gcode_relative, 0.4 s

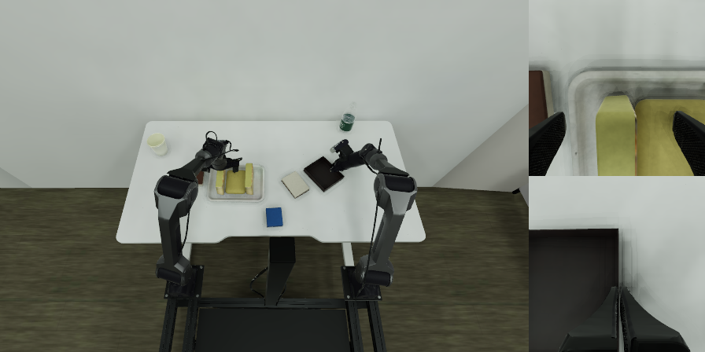R 474 -268 23, 31 36 -88, 61 -78 -10, 3. L 431 211 50, 20 2 -98, 2 -100 -2, 99. Camera -161 32 1033, 50 0 -87, 1 -100 1

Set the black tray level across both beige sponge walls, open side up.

T1 G91 G1 X1.3 Y6.5 Z38.4 A-0.4 B0.1 C-0.5 S1.4
T2 G91 G1 X-5.0 Y0.6 Z39.6 A-0.1 B-0.2 C0.2 S99.8
